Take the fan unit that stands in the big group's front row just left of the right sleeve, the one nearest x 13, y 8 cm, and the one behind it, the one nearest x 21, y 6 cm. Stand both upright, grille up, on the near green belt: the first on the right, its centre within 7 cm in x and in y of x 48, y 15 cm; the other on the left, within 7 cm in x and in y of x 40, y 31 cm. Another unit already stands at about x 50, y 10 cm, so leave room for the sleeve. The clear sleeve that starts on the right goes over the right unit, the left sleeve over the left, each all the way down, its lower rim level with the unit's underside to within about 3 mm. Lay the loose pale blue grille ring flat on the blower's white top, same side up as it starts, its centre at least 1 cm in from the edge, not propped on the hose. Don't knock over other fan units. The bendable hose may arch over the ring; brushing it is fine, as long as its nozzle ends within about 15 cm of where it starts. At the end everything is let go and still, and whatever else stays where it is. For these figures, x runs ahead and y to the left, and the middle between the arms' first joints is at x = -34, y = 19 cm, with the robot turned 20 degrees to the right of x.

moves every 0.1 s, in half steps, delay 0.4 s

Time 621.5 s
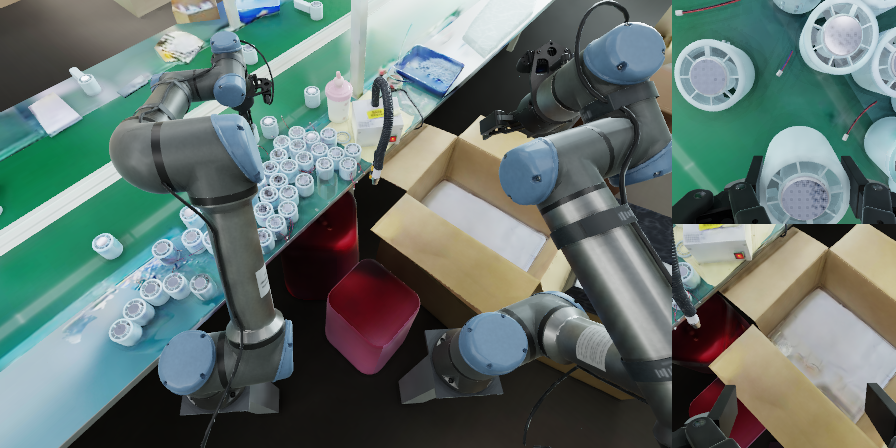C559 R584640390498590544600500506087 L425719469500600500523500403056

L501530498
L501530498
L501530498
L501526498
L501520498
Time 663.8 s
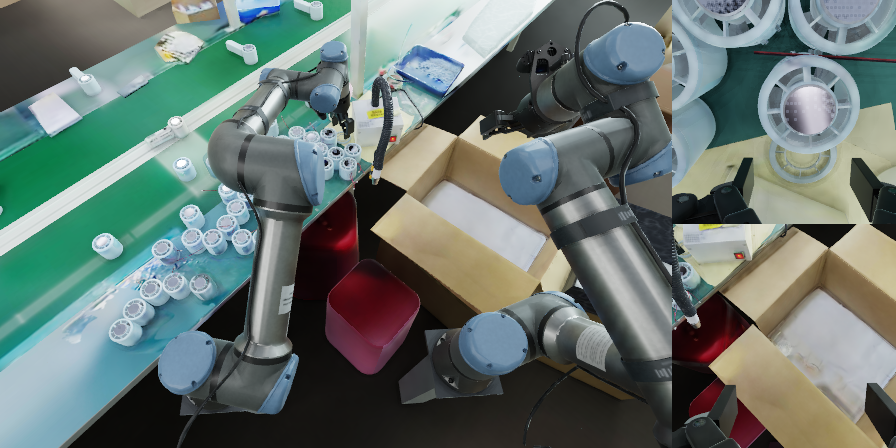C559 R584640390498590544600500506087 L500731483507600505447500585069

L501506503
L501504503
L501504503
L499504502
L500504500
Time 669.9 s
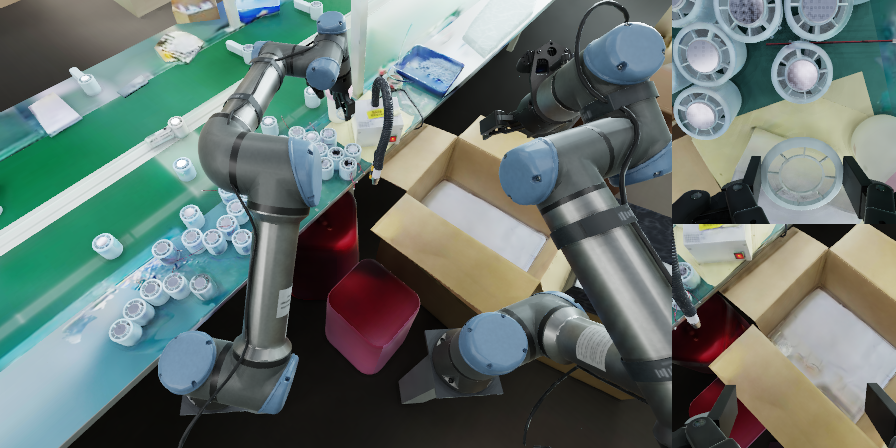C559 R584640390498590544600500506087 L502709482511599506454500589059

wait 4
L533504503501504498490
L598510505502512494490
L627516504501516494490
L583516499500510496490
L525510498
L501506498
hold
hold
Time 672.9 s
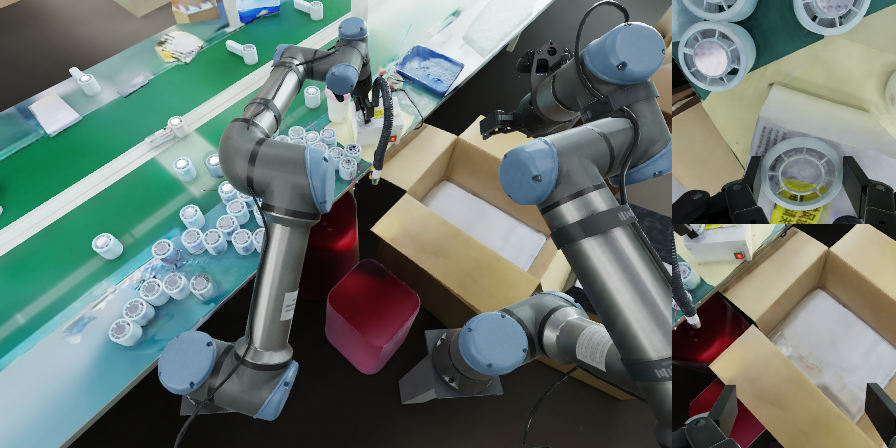C559 R584640390498590544600500506087 L519713482515599506460500592059

L500512500
L501512498
L500500500
hold
hold
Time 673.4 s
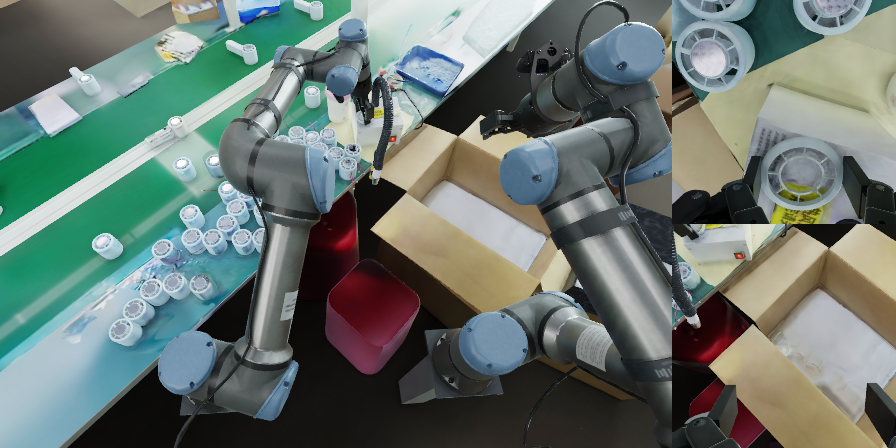C559 R584640390498590544600500506087 L519714482515599507460500592059

L500504500
L500504500500500500514
L500502500500500500513
L500498500500500500513
L500494500500500500505
L496476498
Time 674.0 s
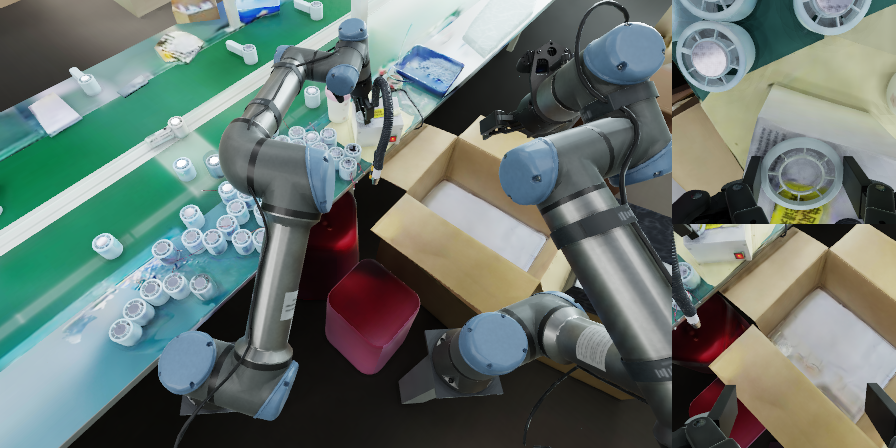C559 R584640390498590544600500506087 L519714482514599506460500592059

L491458496
L476430490
L466416488
L464420487
L469434487
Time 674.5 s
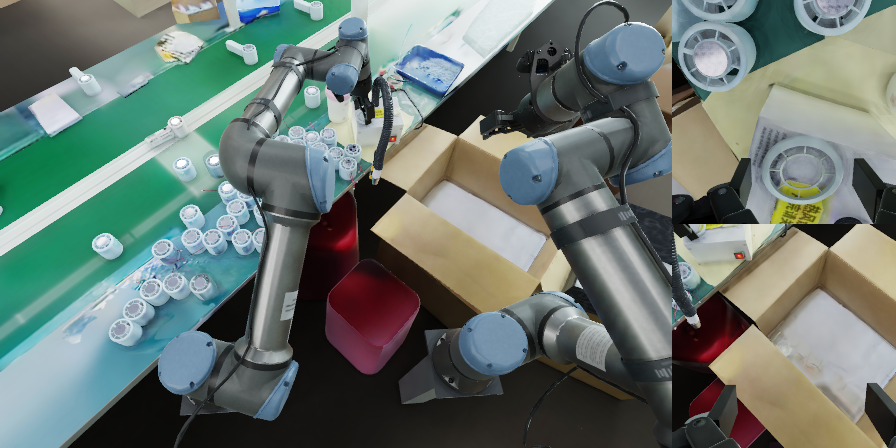C559 R584640390498590544600500506087 L518711482514599506460500592072

L482460492
L492480494
L500496500
hold
hold
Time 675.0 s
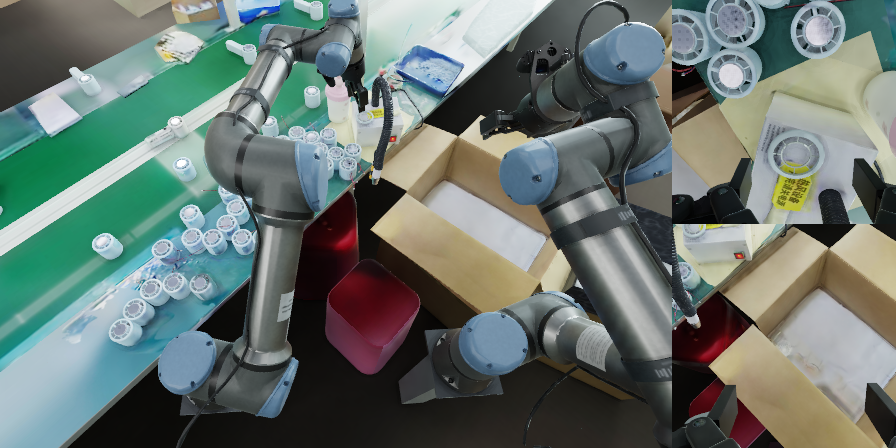C559 R584640390498590544600500506087 L511696479514599506460500592072

hold
hold
hold
hold
hold
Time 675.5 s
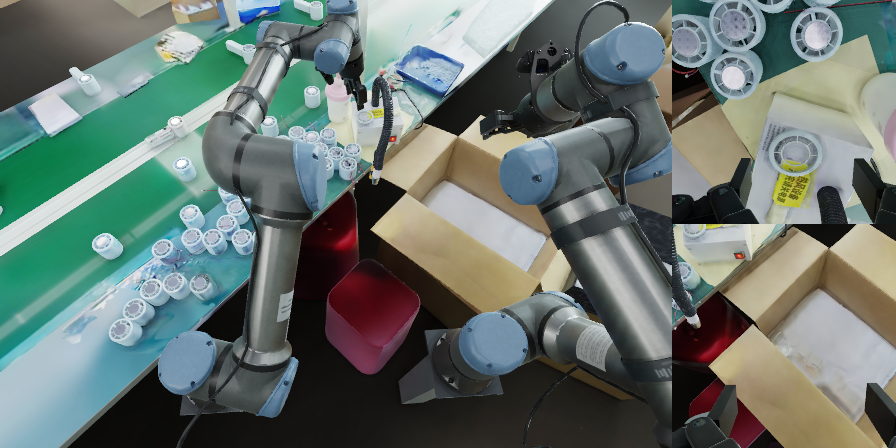C559 R584640390498590544600500506087 L511696479514599506460500592072

hold
hold
hold
hold
hold
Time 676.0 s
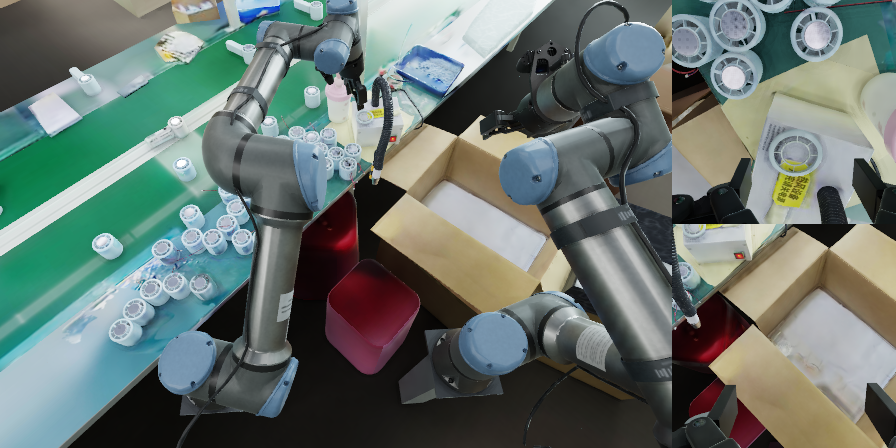C559 R584640390498590544600500506087 L511696479515599506460500592072

hold
hold
hold
hold
hold
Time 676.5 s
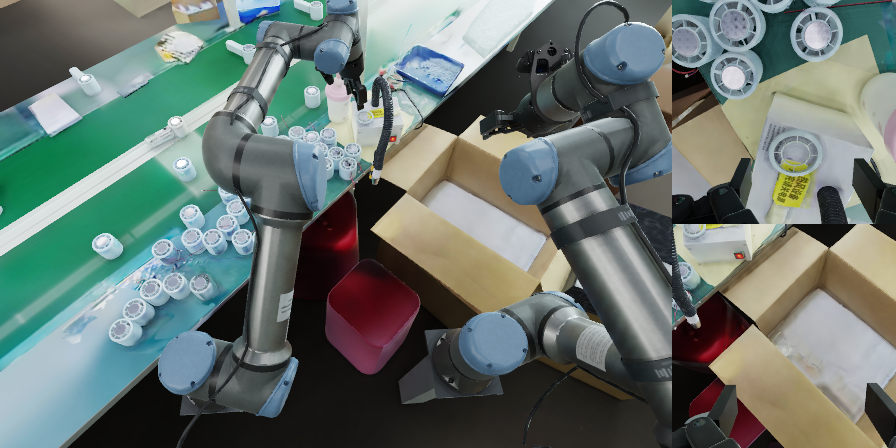C559 R584640390498590544600500506087 L511696479515599506460500592072

done
